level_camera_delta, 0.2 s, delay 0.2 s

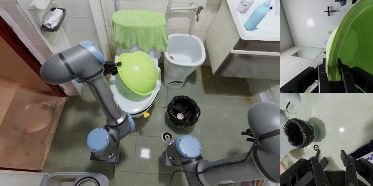R 700 985 238, -33 90 29, 67 44 -59, 53. L -107 765 631, 94 -33 10, 32 95 4, 30. Camera 1427, 2 87 49, 100 -2 0

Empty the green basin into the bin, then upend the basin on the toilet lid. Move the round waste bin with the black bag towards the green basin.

R500500500500500500499 L459574495498500519514
